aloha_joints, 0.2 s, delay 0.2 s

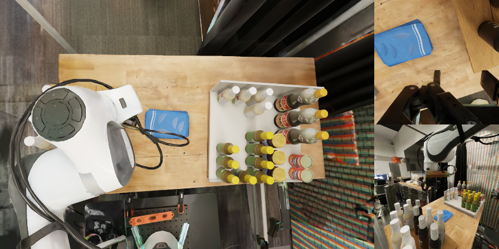R joints 23 -7 -8 -119 -6 119 39, 535 122 291, 12 -4 -99, 37 93 1, 52. Camera 452 7 912, 8 -14 -99, -2 -99 14
[0.403, -0.127, -0.145, -2.083, -0.096, 2.084, 0.677, 0.65]

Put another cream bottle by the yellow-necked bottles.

[0.534, -0.282, -0.034, -2.235, -0.230, 2.081, 1.062, 0.64]
